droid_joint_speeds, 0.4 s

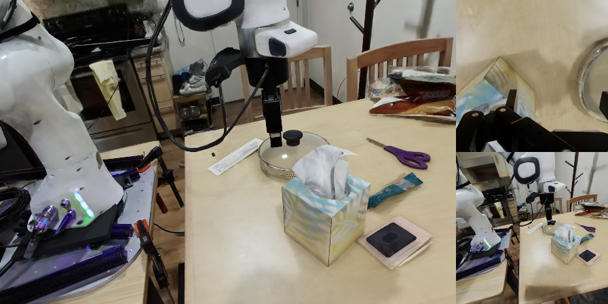R joints -8 -3 -5 -145 0 144 3, 450 -105 188, 3 -1 -100, 26 97 0, 88. Camera 316 -590 478, 5 85 -53, 97 -17 -17

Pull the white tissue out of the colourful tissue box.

[-0.09, 0.08, -0.09, 0.24, 0.04, -0.16, 0.10, 0.00]
